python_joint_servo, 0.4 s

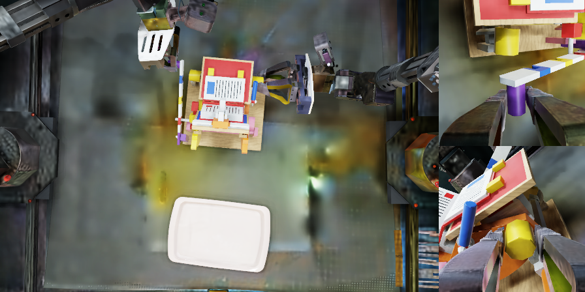R joints -43 30 54 -38 -86 41, 164 -77 80, 6 100 0, 79 -5 -61, 23. L joints 41 18 2 -28 76 49, 191 97 122, -40 -24 -88, -91 8 40, 14. Camera -6 -4 846, 4 1 -100, 1 -100 -1
right.servo_j([-0.750, 0.515, 0.946, -0.667, -1.506, 0.709])
right.gripper.move(0.023)
left.servo_j([0.709, 0.312, 0.037, -0.494, 1.318, 0.860])
left.gripper.move(0.014)

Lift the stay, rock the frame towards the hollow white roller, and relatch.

right.servo_j([-0.753, 0.515, 0.946, -0.671, -1.507, 0.712])
right.gripper.move(0.000)
left.servo_j([0.779, 0.474, -0.059, -0.600, 1.433, 0.929])
left.gripper.move(0.000)
